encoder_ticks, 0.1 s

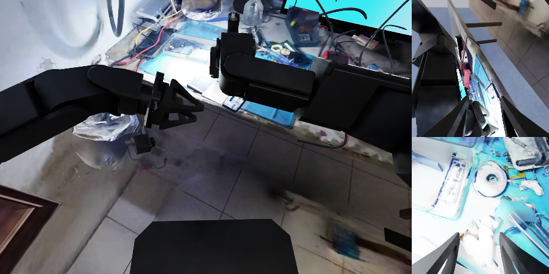R joints -59 13 77 -90 -41 -76 71, 649 -48 16, 61 -5 -79, -8 -100 0, 49. L joints 46 -47 -61 115 -44 -25 36, 454 43 73, -1 -92 -40, 5 40 -92, 40. Torso joints 180. Base. Camera 219 23 374, 51 -1 -86, -2 -100 0
1381,2198,2929,1021,1577,1179,2855,49,2577,1513,1349,3361,1552,1766,2461,40,180,0,0,2048

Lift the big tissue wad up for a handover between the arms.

1377,2200,2935,1021,1578,1176,2859,44,2577,1513,1349,3361,1552,1766,2461,40,180,0,0,2048
